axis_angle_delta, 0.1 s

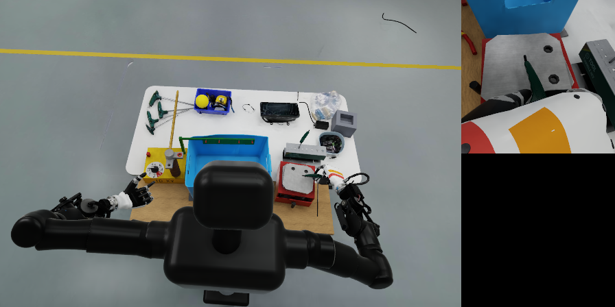R 388 -365 159, 27 73 -62, 95 -29 8, 15, tips -40 131 183, -44 170 202, -47 126 145, -65 132 133, -87 137 128. L 277 319 272, 85 -50 15, 11 -10 -99, 89, tips 33 80 193, 34 197 203, 41 119 149, 61 124 139, 84 127 136. Camera -169 -10 1284, 50 2 -87, 6 -100 2

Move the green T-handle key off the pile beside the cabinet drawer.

right position: -1.5 -3.0 -0.8; rotation: 0.00 -0.01 -1.00 5.4; gripper: 0.0; thumb: 0.0 0.0 0.0
left gripper: 9.4; thumb: 0.0 0.0 0.0; index: 0.0 0.0 0.0
